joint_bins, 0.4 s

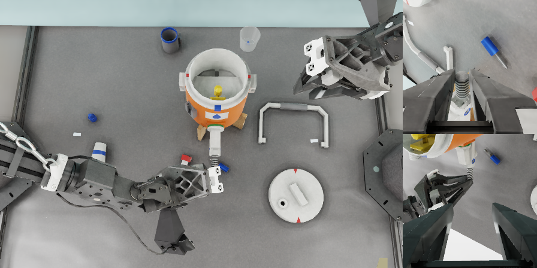R joints -23 -29 30 17 61 58, 88 -176 277, -5 56 -83, 0 -83 -56, 33. L joints -13 15 25 71 27 13, -21 -30 84, 29 -66 -69, 4 73 -69, 11. Camera -145 -12 810, 28 1 -96, 2 -100 0

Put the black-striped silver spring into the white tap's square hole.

128 128 128 128 128 128 132 131 127 129 129 125 129 0
